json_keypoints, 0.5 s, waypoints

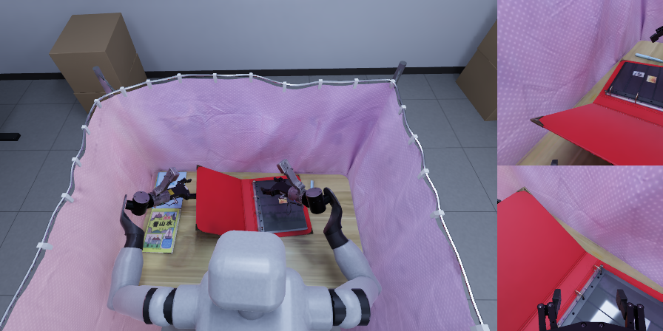R 515 -68 181, 59 61 -52, 67 -74 -10, 71. L 523 270 149, 58 -64 -51, -78 -62 -10, 71. Camera -123 -12 1240, 57 3 -82, 1 -100 -3
{"right": {"points": [443.6, -141.1, 243.3, 484.6, -34.4, 185.0, 545.3, -101.1, 176.2]}, "left": {"points": [453.5, 347.5, 209.7, 487.5, 242.5, 144.3, 558.1, 298.5, 153.8]}}

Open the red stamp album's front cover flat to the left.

{"right": {"points": [443.5, -190.9, 200.6, 502.8, -103.6, 127.6, 539.1, -185.7, 115.2]}, "left": {"points": [423.2, 387.2, 118.1, 456.9, 295.2, 35.3, 525.8, 352.2, 49.6]}}
